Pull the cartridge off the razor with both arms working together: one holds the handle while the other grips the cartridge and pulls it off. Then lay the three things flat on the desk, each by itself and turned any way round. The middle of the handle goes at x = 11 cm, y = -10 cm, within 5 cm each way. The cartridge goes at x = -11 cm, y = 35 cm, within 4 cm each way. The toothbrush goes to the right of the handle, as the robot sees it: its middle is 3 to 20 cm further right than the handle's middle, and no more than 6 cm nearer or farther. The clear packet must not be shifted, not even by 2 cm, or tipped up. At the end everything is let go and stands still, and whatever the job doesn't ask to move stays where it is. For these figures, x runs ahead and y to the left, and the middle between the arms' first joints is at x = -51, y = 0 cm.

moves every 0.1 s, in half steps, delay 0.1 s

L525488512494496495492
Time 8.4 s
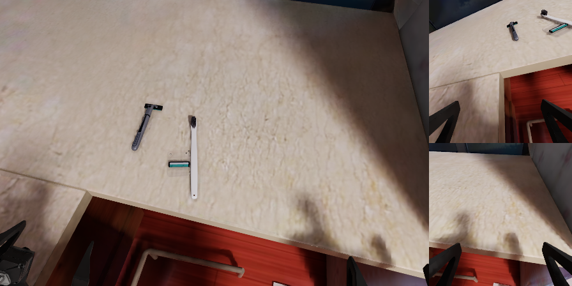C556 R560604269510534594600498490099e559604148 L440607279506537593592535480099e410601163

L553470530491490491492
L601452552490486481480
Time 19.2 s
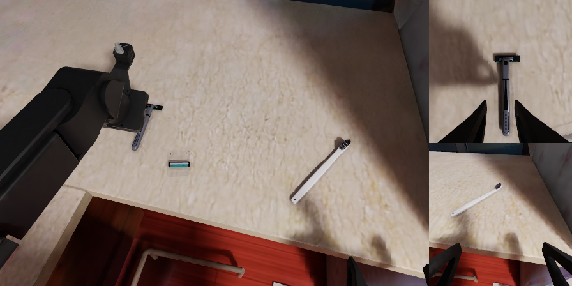C556 R560604269510534594600498490099e559604148 L460607336507589546598502482033e424559243

L504502498
L504504498
L504502500
L504500500
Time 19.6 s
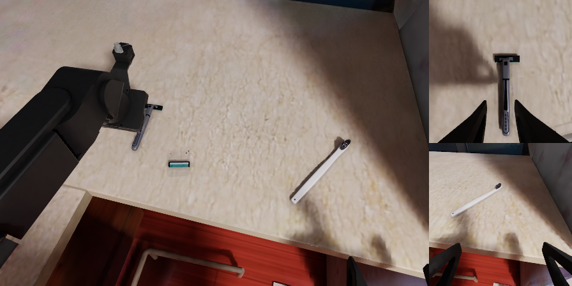C556 R560604269510534594600498490099e559604148 L460607336507588546598501482033e424559243

L504502498
L504500500
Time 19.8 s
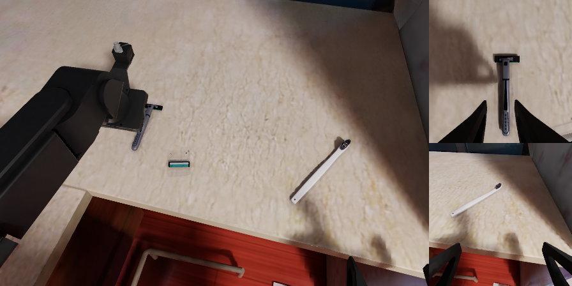C556 R560604269510534594600498490099e559604148 L460607336508588546598501482033e424559243

L504498500
L504500500
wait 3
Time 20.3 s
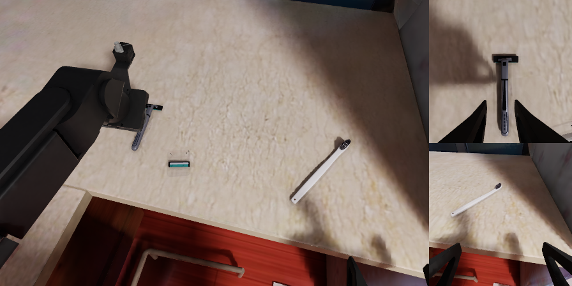C556 R560604269510534594600498490099e559604148 L461607336508588546598500482033e424559243

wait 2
L504508498
L508518497
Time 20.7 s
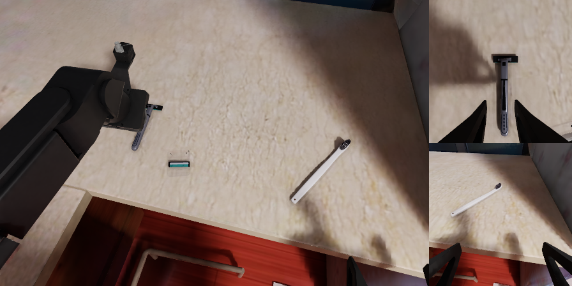C556 R560604269510534594600498490099e559604148 L461607336508588546598500482033e425559243

L508530495
L503540492
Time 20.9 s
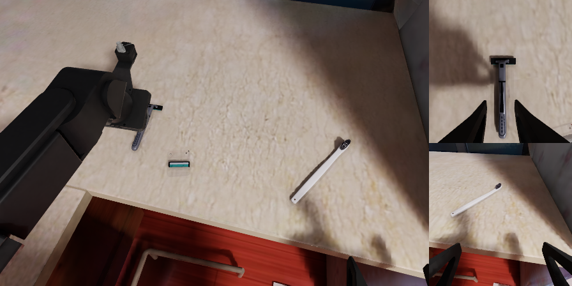C556 R560604269510534594600498490099e559604148 L463608337509588548598500482033e426560243

L497542490
L495542490
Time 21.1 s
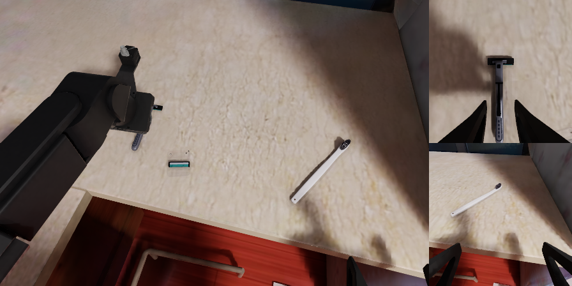C556 R560604269510534594600498490099e559604148 L463610336509588547598500482033e426560243

L495536490
L495530490
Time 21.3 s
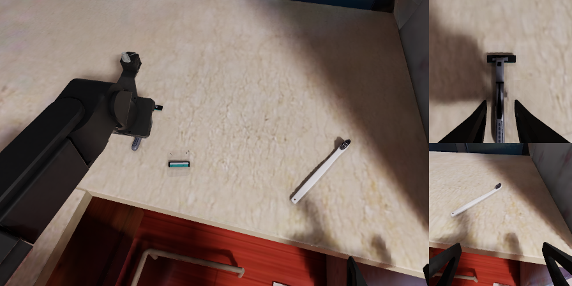C556 R560604269510534594600498490099e559604148 L462613336509588547598500482033e427560242

L495522492
L497516492
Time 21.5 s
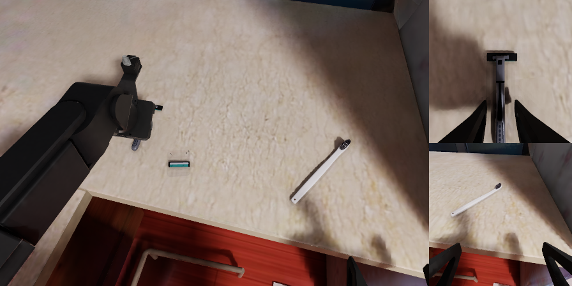C556 R560604269510534594600498490099e559604148 L462614336508588547598500483033e427561242

L500512494
L500512494
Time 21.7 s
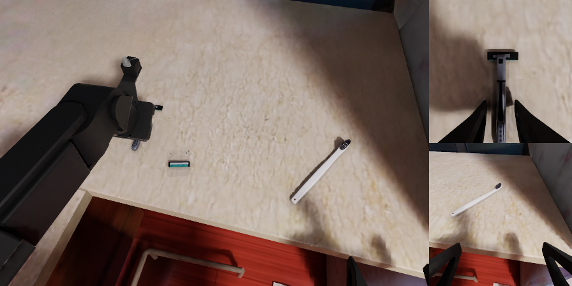C556 R560604269510534594600498490099e559604148 L462614336508588547598500483033e427561242

L500512494
L500510494
L498506496
